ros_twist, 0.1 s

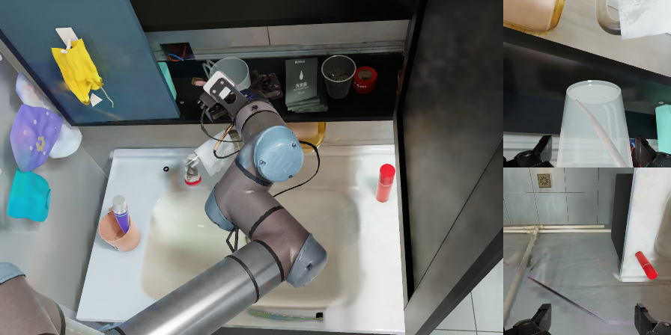R 371 -367 427, 50 0 -87, 2 100 1, 88. L 622 180 395, 82 38 -43, -42 91 0, 88. Camera -1 -8 1181, 47 15 -87, 7 -99 -13

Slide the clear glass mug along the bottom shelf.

right_twist: {linear: {x: 0.000, y: 0.000, z: 0.000}, angular: {x: 0.00, y: 0.00, z: 0.00}}
right_gripper: {position: 0.088}
left_twist: {linear: {x: 0.011, y: 0.004, z: -0.011}, angular: {x: 0.00, y: 0.00, z: 0.00}}
left_gripper: {position: 0.088}
